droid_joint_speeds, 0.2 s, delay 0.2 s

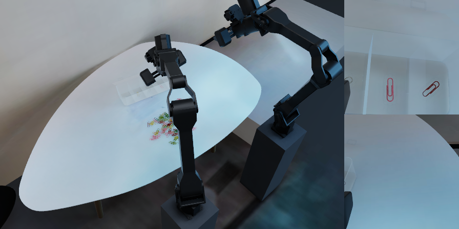R joints 0 71 73 -43 -1 0, 357 -249 263, 75 1 -66, 0 -100 -1, 86. L joints -31 121 100 -30 -1 -24, 480 -31 114, 55 -31 -78, -19 -95 25, 86. Camera -321 611 1077, 48 -42 -77, -66 -75 0

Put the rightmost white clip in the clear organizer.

[0.00, 0.00, 0.00, 0.00, 0.00, 0.00, 0.00, 0.29, -0.51, -0.28, -0.17, 0.00, 0.22, 0.00]
